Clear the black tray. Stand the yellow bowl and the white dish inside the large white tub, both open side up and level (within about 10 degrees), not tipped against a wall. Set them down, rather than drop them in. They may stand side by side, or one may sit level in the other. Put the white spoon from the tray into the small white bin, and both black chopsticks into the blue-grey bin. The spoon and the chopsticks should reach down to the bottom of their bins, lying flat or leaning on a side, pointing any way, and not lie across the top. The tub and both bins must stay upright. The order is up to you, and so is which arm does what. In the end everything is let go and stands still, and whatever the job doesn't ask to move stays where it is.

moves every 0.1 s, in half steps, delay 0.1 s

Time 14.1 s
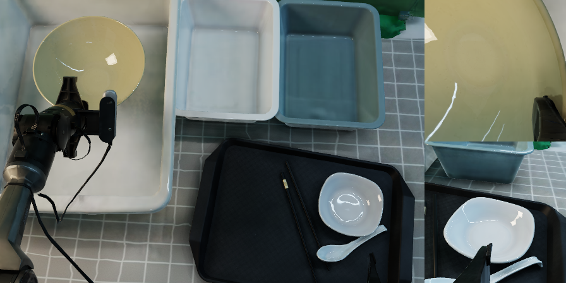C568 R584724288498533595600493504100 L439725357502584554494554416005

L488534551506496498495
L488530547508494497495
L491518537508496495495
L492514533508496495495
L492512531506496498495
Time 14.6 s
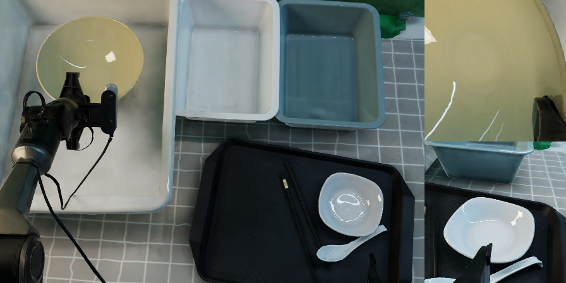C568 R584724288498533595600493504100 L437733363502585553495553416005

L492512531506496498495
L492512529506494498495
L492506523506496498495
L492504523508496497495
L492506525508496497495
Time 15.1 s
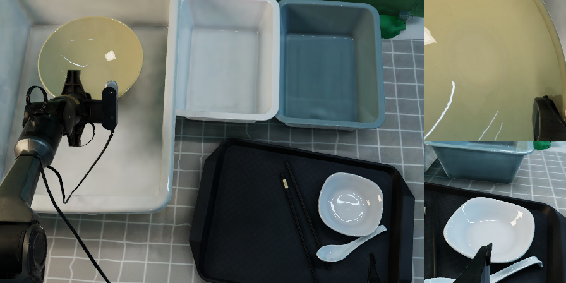C568 R584724288498533595600493504100 L436736366502585552496552415005

L490508525508496497495
L492506523506496498495
L495500518506498498495
L497498516506498498495
L497500512506498498495
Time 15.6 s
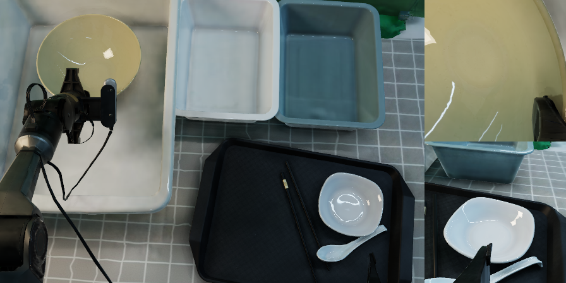C568 R584724288498533595600493504100 L435738368501585553497553415005

L497498512506498498495
L497500510506498498495
L499498510
L498498506
hold
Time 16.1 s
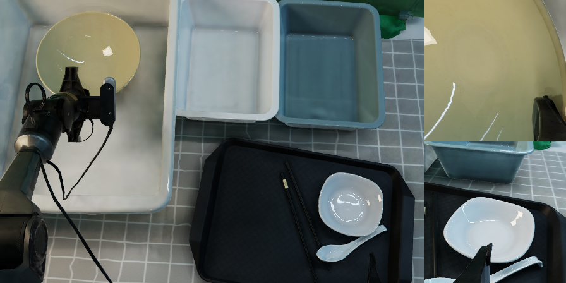C568 R584724288498533595600493504100 L435738369501584555498555416005

hold
hold
hold
hold
L500502498500500500529
L500502498500500500529
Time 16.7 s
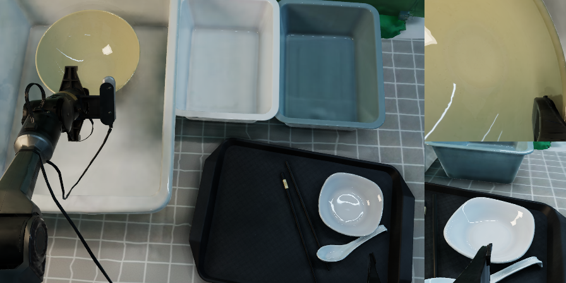C568 R584724288498533595600493504100 L435737369501583556498556417008

L500504496498500500521
L501512490492500501500
L501514488492500501500
L501514488492500501500
L499512490494500500500
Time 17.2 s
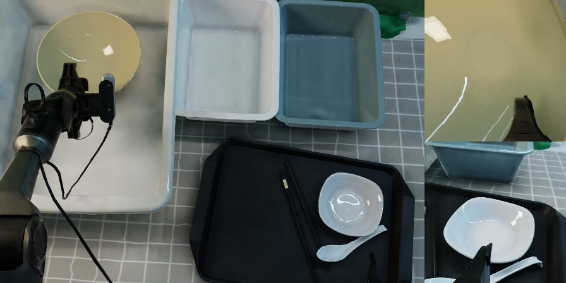C568 R584724288498533595600493504100 L435736371501582558498558418032

L501498484
L500482476
L511462465498502500500
L523450456498504500500
L546442448498510500500
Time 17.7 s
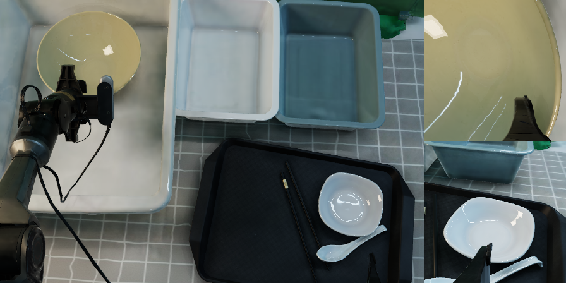C568 R584724288498533595600493504100 L435732367501582557498557418032

L568438443498514500500
L576444446498516500500
L576454450496516500500
L573462454496516500500
L550476468498512500500
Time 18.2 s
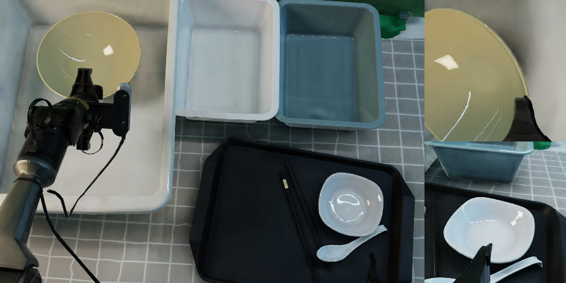C568 R584724288498533595600493504100 L448720357507583556491556418032

L552474472500512500500
L558470469500514500500
L571464464500516500500
L577462462502518500500
L579462462502520500500
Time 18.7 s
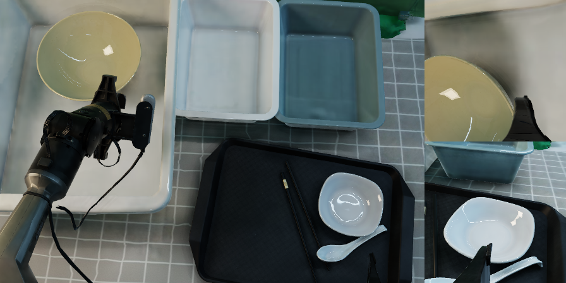C568 R584724288498533595600493504100 L460714351512584554483555418032

L577466460502522500500
L579470460504522498500
L581474460504524498500
L581476460504524498500
L581482460504524498500
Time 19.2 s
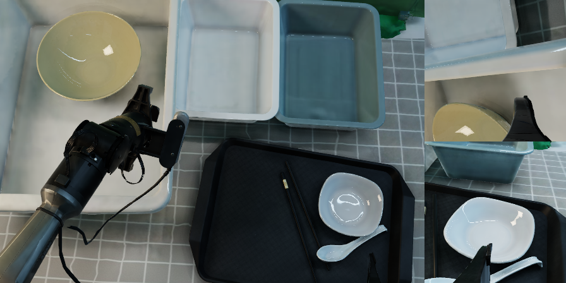C568 R584724288498533595600493504100 L476709343521583552471556423032

L581488460504526498500
L579492462504524498500
L579502462506526496500
L581510462506526496500
L581516464506526496500
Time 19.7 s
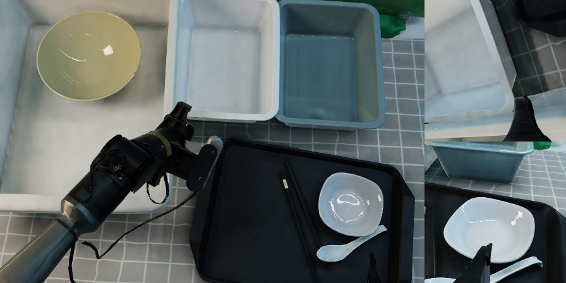C568 R584724288498533595600493504100 L491708334530582549459557429032

L582526466506526498500
L582536466504526498500
L582542466504526498500
L558530477504518498500
L558530475504518498500
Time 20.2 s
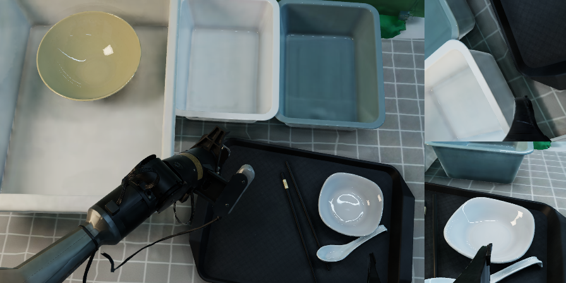C568 R584724288498533595600493504100 L506713327540580545449560438032

L566534473504522498500
L578540466504526496500
L556532476504520498500
L558530473504518498500
L566534469502520496500
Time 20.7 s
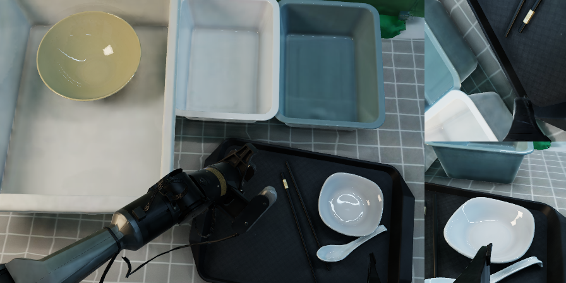C568 R584724288498533595600493504100 L517719322546579541442561447032

L577540462504524496500
L558528473504518496500
L560528471502520496500
L566532469502522496500
L577538462504526496500
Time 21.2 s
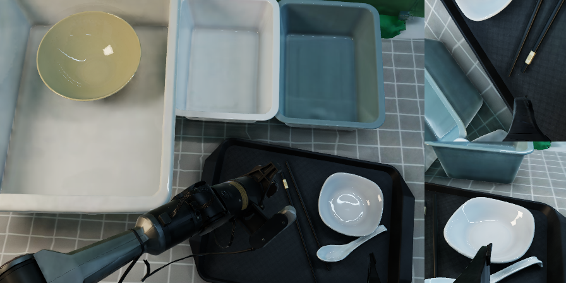C568 R584724288498533595600493504100 L528725317551578535436562455032

L560524473504518496500
L556518478504516494500
L553516480504514494500
L554518478504516494500
L548516478504514494500
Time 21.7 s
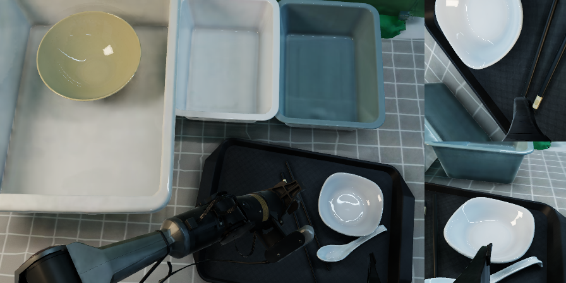C568 R584724288498533595600493504100 L539732311556578529431563464032

L537510485504510496500
L533508487502508496500
L529506490502508496500
L529506490502508496500
L527506490504506496500
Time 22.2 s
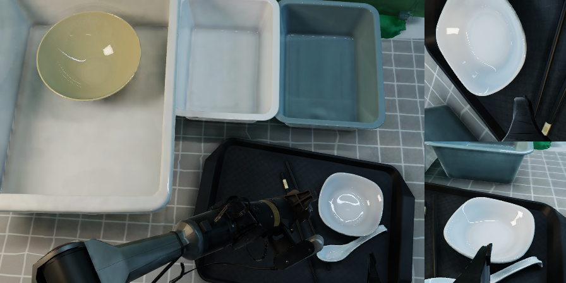C568 R584724288498533595600493504100 L544735309558577525429563469032

L525506490502506496500
L525506490502506494500
L523504492504506496500
L520500494504504496500
L516498495
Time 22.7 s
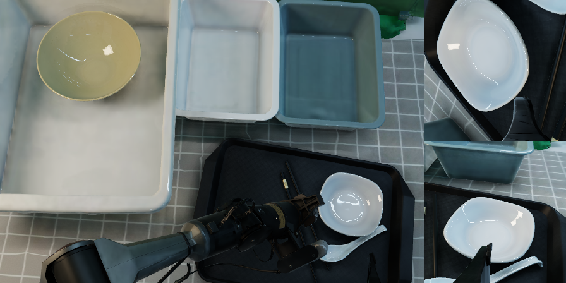C568 R584724288498533595600493504100 L547737307559577523428564472032

L512496497
L510496499
L510498499
L510498499
L508498499
L506498500
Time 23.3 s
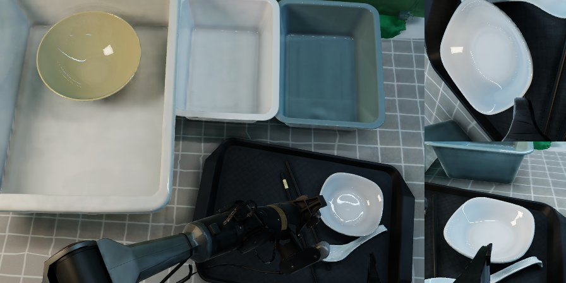C568 R584724288498533595600493504100 L548736307560576524429565472032

hold
hold
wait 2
L510512505500500500496
L521524510
L531538518498500500494
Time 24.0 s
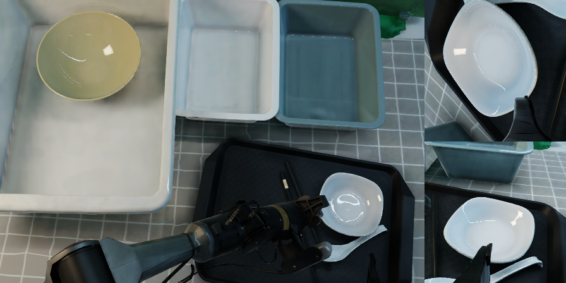C568 R584724288498533595600493504100 L549737307561576524429565473030

L538546519
L536544519
L531538518
L523528516
L519522513
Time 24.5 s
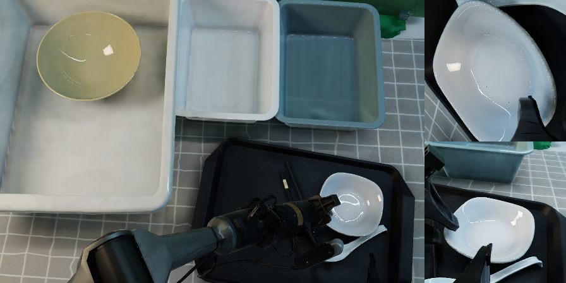C568 R584724288498533595600493504100 L556746310561576523429565473026

L511512509
L504504506
L500500504500498498473
L498498504500498498473
L498498502500498500487
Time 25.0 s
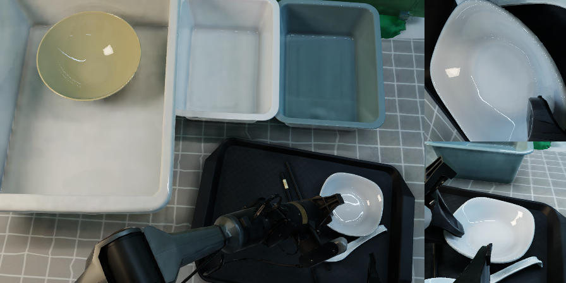C568 R584724288498533595600493504100 L559748311561576523429566473008

L494504500
L494506498
L494506498
L494494496
L494482498
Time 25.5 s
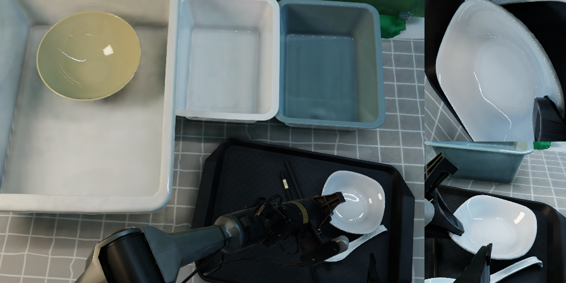C568 R584724288498533595600493504100 L559748312562575524430566473004

L496454498
L498426500
L500412502
L506400506504500494496
L508424505504500494496
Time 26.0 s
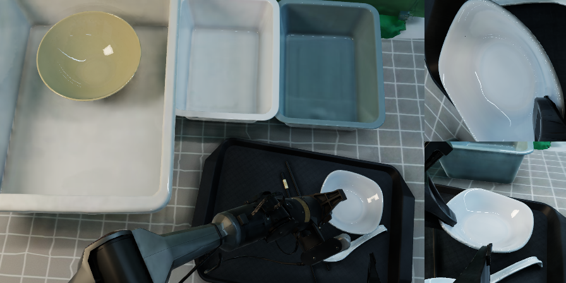C568 R584724288498533595600493504100 L557741311558578522427562471004

L506450506504500494496
L506470506504500494496
L506476506504500494496
L506476506504500494496
L506476506504500494496
L506478506504500494496
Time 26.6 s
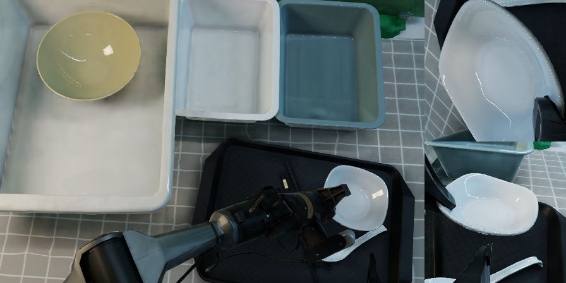C568 R584724288498533595600493504100 L558735311559578522428563472004

L506482504
L504488504
L504494504
L504496504
hold
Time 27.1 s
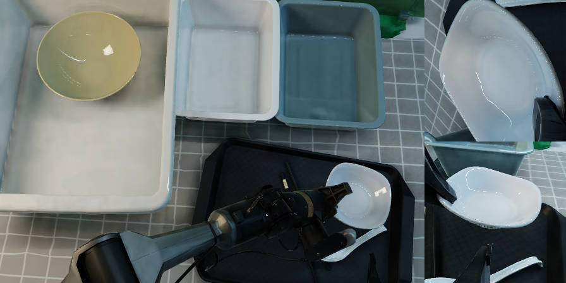C568 R584724288498533595600493504100 L558733311560576523429565473004

hold
hold
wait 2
L486490505500492502496
L473480510500484502496
L451464520500472502496
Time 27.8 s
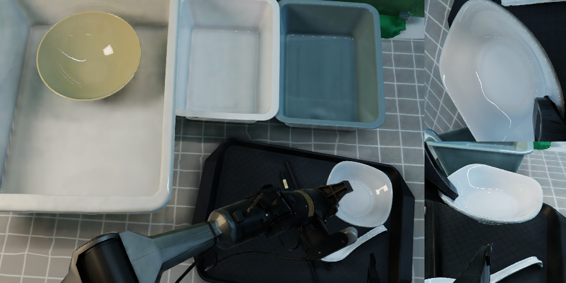C568 R584724288498533595600493504100 L558731312561575524431566471004

L434456523500466504496
L420460526498462504496
L414466527498460506496
L424478524498464506496
L422484524498464506496
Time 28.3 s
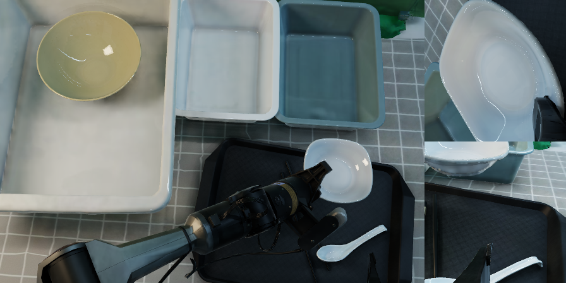C568 R584724288498533595600493504100 L547720318555574539440567456004

L416486525498462506496
L420490524498466506496
L416490525498464506496
L412488527498464506496
L418492524498466506496
